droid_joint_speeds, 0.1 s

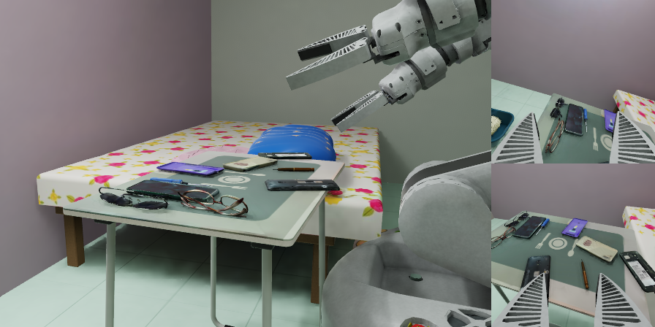R joints -104 -8 -30 -158 -19 -51 -3, 334 -44 123, 77 23 -59, 30 -95 2, 79. L joints 122 -17 -13 -167 -20 30 -12, 352 275 241, 93 1 -36, 13 -94 31, 119. Camera 187 941 235, 35 -92 -21, -93 -36 1

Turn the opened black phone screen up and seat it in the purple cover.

[0.36, 0.10, -0.30, 0.24, -0.10, -0.33, -0.01, 0.34, 0.00, 0.00, 0.00, 0.00, 0.00, 0.00, 0.00, 0.01]
